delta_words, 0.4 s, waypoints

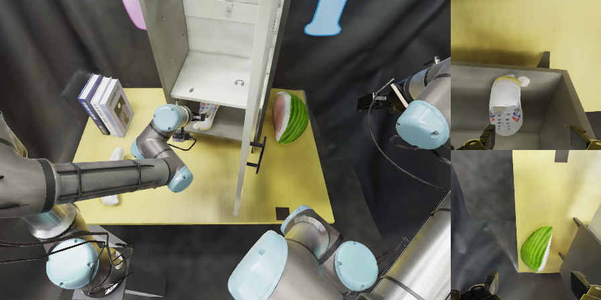R 423 522 472, -2 88 47, -100 -3 0, 88. L -143 768 653, 5 74 67, -100 -2 9, 88. Camera 1053, 1 84 54, 100 -1 0

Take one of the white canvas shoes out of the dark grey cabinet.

L right 48 down 53 near 16 tipaway 3 cw 1 tipright 2
